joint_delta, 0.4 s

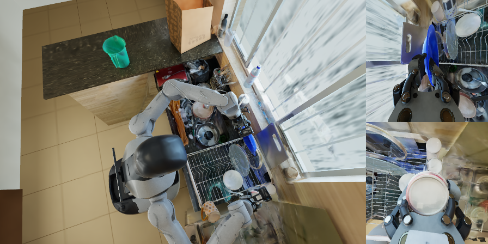R joints 23 -20 6 -106 -3 28 71, 516 -325 270, 64 7 -77, 14 -99 3, 79. L joints -30 -59 -2 -71 16 -46 -37, 576 21 393, 44 -65 -63, -84 -5 -54, 5. Camera 148 -138 1361, 9 32 -94, 96 -28 0

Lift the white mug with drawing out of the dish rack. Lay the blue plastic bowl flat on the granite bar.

R505501492500503500498459 L493515496480500505497495
